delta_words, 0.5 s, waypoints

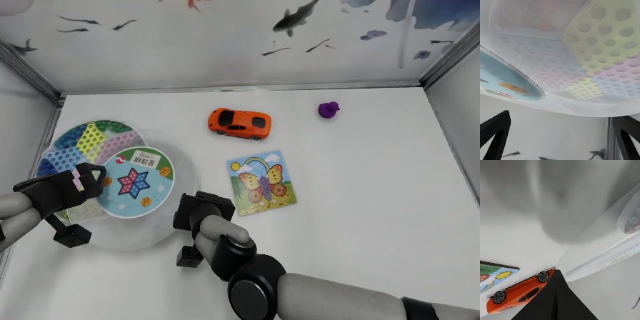R -83 479 117, -28 73 62, -89 -43 11, 0. L -332 454 152, 0 76 65, -95 19 -23, 90. Camera 551, 1 92 39, 100 -1 0

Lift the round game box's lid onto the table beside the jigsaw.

R right 21 up 7 near 8 tipaway 1 tipleft 1 L right 31 up 1 near 7 cw 1 close 1
